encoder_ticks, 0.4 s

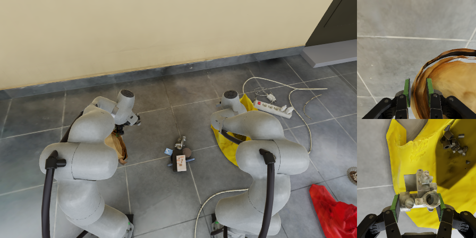R joints -11 9 10 -128 -18 138 -2, 550 -348 148, 4 -17 -98, 24 -95 18, 62. L joints -22 7 19 -128 21 124 55, 499 345 162, -12 33 -94, -94 -33 0, 29. Camera -128 4 1224, 57 -3 -82, -1 -100 3
1918,2149,2167,592,1848,3614,2029,62,1797,2124,2265,589,2289,3459,2671,29

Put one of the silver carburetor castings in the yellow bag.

1880,2217,2135,663,1849,3622,1950,23,1750,2203,2251,675,2367,3340,2578,0
